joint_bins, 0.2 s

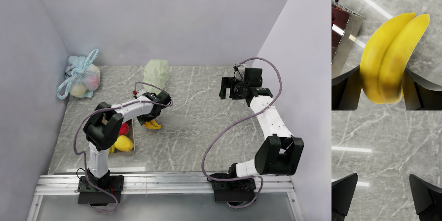R joints -3 82 68 -30 -9 -4, 384 -307 201, 72 10 -68, 9 -99 -5, 87. L joints -42 111 78 -51 -35 -74, 324 114 63, 45 37 -81, 59 -81 -5, 60. Camera -176 36 950, 52 -3 -85, -2 -100 2

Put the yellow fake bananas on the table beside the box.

128 128 128 128 128 128 255 128 128 128 127 128 127 76
